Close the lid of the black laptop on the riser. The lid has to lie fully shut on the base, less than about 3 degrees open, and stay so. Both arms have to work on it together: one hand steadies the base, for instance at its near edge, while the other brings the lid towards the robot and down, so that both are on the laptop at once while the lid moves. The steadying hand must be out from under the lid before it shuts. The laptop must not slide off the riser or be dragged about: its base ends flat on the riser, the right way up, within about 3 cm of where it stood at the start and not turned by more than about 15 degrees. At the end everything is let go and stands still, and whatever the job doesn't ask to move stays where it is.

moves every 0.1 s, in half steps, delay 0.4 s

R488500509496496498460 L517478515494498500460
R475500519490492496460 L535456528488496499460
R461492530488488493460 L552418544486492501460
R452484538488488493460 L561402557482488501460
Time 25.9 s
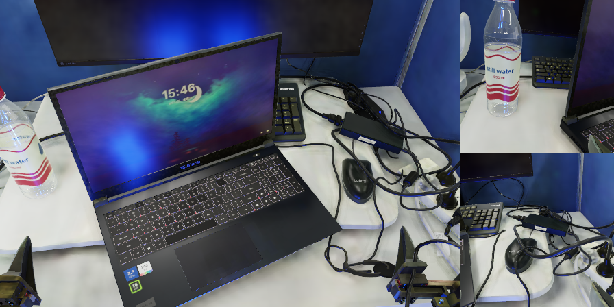C545 R563611327496503600600508503088 L417610320503500600600492497088

R450488540488486493460 L569402565480486501460
R450492542488486493474 L569414567476486499475
R450500542486486493493 L569424567474486501495
R448504540486484493500 L571428569474488501500
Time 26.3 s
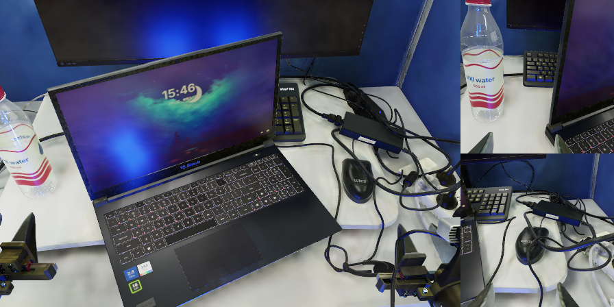C545 R557614331490514599599506509035 L426601327502512599600493498033

R450508540486484493500 L571436573472488501500
R448514540484484493500 L571442577470490501500
R448520538484482493500 L566452585470490501500
R450524534484482493500 L564460591470490503500
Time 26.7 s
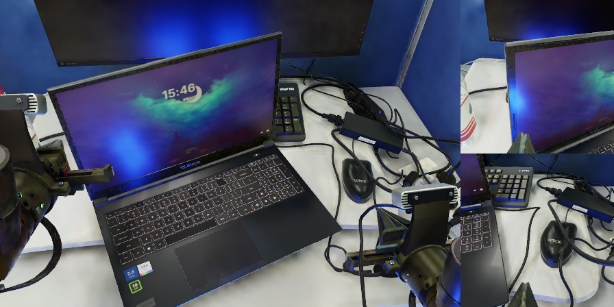C545 R546616339481529594598502519000 L443581343495528596600495507000

R455528530486482493500 L548484594472492503500
R461532526486484493500 L532506594472492503500
R469530521488486495500 L509526576476494503500
R475524515490488498500 L493542558480496503500
